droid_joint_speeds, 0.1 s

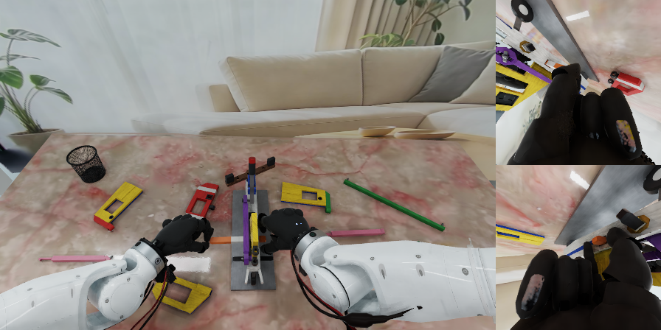R joints -26 -46 -27 -100 -3 30 -33, 419 -62 75, -2 66 -75, -100 -3 0, 33, tips -4 -133 192, 7 -169 187, -26 -133 97, -14 -131 88, 7 -125 77. L joints 57 -40 -7 -90 5 -2 34, 417 72 77, 2 -78 -62, 100 3 0, 0, tips -24 142 186, -26 133 172, -41 124 94, -31 126 85, -12 122 85. Camera 96 -12 689, 68 -1 -73, 0 -100 1

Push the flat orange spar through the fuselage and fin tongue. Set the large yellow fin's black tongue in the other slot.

[0.00, 0.00, 0.00, 0.00, 0.00, 0.00, 0.00, 0.63, 0.000, 0.000, 0.000, 0.000, 0.000, 0.000, 0.000, 0.000, 0.000, 0.000, 0.000, 0.000, 0.000, 0.000, 0.000, 0.00, -0.03, 0.00, 0.01, 0.00, 0.01, 0.00, 0.99, 0.000, 0.000, 0.000, 0.000, 0.000, 0.000, 0.000, 0.000, 0.000, 0.000, 0.000, 0.000, 0.000, 0.000, 0.000]
